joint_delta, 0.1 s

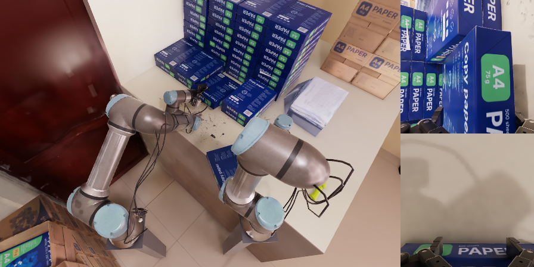R joints 51 -90 141 -142 -90 -145, 354 -419 34, 0 -1 -100, -96 -27 0, 88. L joints 59 -33 81 -197 -111 -82, 779 -112 80, 51 -71 -48, -33 36 -87, 88. Camera -190 -11 1082, 56 -4 -83, -5 -100 1

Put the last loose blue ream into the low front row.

R488506496501501487500 L493530453523507496499
